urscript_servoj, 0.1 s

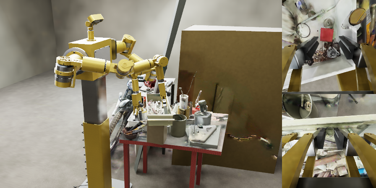R joints -11 101 53 -27 30 92 24, 523 -35 236, 17 5 -98, 30 -95 0, 21. L joints 27 83 10 -107 -52 87 -113, 271 111 63, 14 -8 -99, -12 -99 7, 51. Camera 934 -1679 985, -32 88 -34, 94 34 0
servoj([-0.2003, 1.7618, 0.9174, -0.4640, 0.5246, 1.6083, 0.4154]) # right
rq_move(195) # right
servoj([0.4713, 1.4504, 0.1734, -1.8624, -0.9069, 1.5156, -1.9644]) # left
rq_move(112) # left

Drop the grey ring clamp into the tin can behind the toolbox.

rq_move(217) # right
rq_move(107) # left
